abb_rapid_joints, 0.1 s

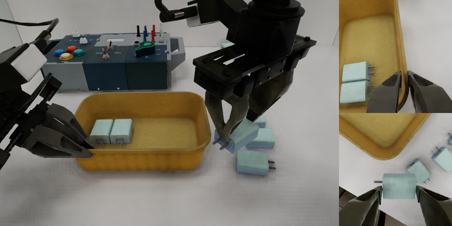R joints 62 -8 51 -7 42 27, 134 -94 118, 8 4 -100, 62 -79 2, 47. L joints -9 20 74 73 -50 16, 142 125 58, 2 -73 -69, -99 10 -13, 7. Camera -101 -9 310, 80 2 -60, 1 -100 -2
T_ROB_R: MoveAbsJ [61.9,-7.9,51.3,-6.7,41.9,27.1], vmax, fine, tool0;
T_ROB_R: g_MoveTo 47.0;
T_ROB_L: MoveAbsJ [-9.1,19.9,74.0,73.3,-50.4,15.5], vmax, fine, tool0;
T_ROB_L: g_MoveTo 6.6;

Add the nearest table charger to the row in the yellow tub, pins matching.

T_ROB_R: MoveAbsJ [60.0,-3.0,44.3,-4.2,42.1,12.9], vmax, fine, tool0;
T_ROB_R: g_MoveTo 36.7;
T_ROB_L: g_MoveTo 0.0;
